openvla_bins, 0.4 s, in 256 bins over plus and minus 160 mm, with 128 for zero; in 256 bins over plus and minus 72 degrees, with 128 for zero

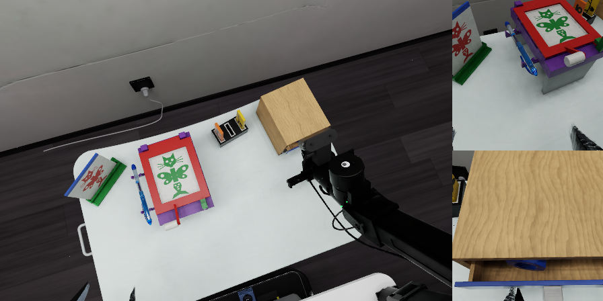R 196 2 733, -33 -52 79, 91 -41 11, 0. L -218 266 541, 8 -67 74, 99 11 -1, 86. Camera 807, 1 -23 -97

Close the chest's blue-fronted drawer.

126 123 129 128 128 128 0 128 128 128 128 128 128 254
